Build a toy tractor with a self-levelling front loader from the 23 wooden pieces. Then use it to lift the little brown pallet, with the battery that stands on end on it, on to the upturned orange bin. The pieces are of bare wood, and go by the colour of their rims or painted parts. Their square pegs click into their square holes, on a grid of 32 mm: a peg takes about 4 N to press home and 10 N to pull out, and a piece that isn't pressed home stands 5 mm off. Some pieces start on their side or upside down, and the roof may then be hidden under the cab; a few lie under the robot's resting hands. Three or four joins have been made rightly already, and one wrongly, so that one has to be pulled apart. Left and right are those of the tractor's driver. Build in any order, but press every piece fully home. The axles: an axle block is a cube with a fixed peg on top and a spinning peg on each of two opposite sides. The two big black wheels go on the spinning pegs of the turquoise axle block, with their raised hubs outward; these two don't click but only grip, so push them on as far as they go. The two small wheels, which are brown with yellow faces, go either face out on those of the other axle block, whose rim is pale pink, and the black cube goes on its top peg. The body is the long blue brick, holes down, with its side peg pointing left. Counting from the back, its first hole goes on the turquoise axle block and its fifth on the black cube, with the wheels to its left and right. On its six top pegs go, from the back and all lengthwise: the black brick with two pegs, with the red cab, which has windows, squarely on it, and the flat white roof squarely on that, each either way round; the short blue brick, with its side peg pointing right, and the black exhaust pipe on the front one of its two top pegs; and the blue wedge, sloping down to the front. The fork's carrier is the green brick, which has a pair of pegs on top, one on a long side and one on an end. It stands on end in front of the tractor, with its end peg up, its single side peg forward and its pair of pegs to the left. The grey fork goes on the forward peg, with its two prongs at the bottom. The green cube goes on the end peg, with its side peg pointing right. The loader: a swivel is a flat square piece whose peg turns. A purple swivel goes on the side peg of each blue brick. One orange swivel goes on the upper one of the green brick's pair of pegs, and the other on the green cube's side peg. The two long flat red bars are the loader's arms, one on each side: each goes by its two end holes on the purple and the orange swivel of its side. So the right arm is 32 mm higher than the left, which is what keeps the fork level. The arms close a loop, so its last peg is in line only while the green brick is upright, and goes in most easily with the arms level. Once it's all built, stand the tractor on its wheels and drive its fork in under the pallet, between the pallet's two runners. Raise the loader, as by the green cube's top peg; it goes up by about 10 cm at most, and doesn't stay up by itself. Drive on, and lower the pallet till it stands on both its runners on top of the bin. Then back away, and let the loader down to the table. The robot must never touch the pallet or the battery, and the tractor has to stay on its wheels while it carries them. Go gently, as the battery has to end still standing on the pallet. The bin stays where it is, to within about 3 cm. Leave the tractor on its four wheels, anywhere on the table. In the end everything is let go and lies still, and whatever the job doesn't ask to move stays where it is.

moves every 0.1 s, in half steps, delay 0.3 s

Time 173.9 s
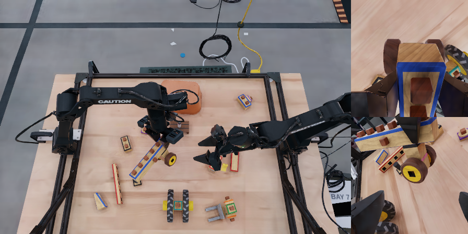C566 R513711311416554491523550584074 L483720321515589457576462447032

R623488522538454458500 L518534504558546481490
R606488521527464466500 L511540503545534486490
R590492518517472474500 L508546502534524487490
R564494512509482483500 L505544504517512493490
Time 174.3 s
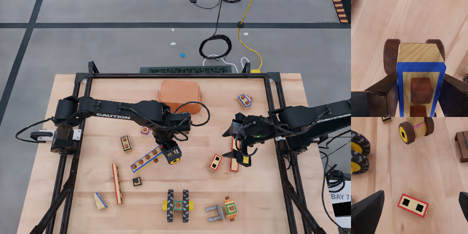C566 R538710314439579490505516599074 L488725322520597490545482413032

R547498510505490488500 L502540499504504500490
R524500505503496494500 L503520501
R508498502 L500508500
hold
